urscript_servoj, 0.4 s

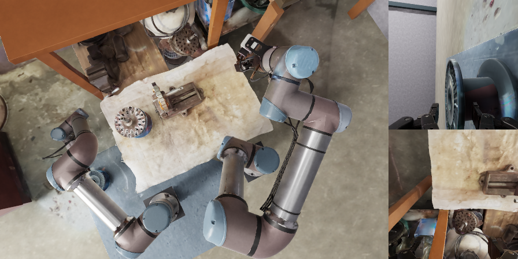R joints 45 -128 110 -95 -70 -40, 375 -317 772, 51 -2 -86, 1 100 -2, 88. L joints 110 -4 48 -57 -70 95, 377 634 108, -98 -1 -21, 21 0 -98, 50. Camera 110 35 1559, 15 -7 -99, -45 -90 0
servoj([0.7849, -2.2276, 1.9188, -1.6639, -1.2179, -0.7020]) # right
rq_move(0) # right
servoj([1.9172, -0.0680, 0.8422, -0.9994, -1.2293, 1.6563]) # left
rq_move(110) # left

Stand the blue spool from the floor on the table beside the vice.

servoj([1.9207, -0.0947, 0.9026, -1.0393, -1.2210, 1.6614]) # left
rq_move(250) # left
